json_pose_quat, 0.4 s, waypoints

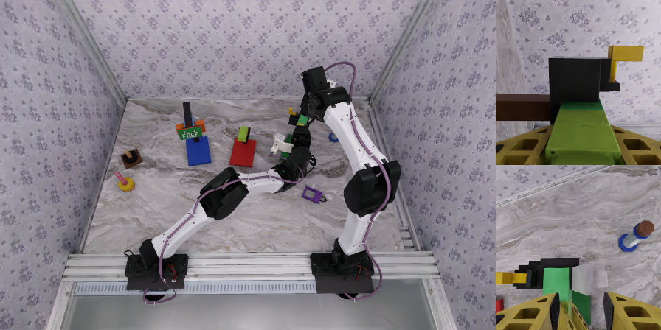R 461 -231 243, 59 -19 -79, -34 -94 -4, 30. L 457 -195 153, 99 -14 4, -4 3 100, 31. Camera -169 -1 957, 50 0 -86, 0 -100 -1
{"right": {"position": [0.461, -0.231, 0.243], "rotation": [0.040, 0.930, -0.171, 0.322], "gripper": 0.030}, "left": {"position": [0.457, -0.195, 0.153], "rotation": [0.551, 0.517, 0.461, 0.465], "gripper": 0.031}}

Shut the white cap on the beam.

{"right": {"position": [0.456, -0.240, 0.254], "rotation": [0.019, 0.926, -0.160, 0.341]}, "left": {"position": [0.457, -0.195, 0.154], "gripper": 0.020}}
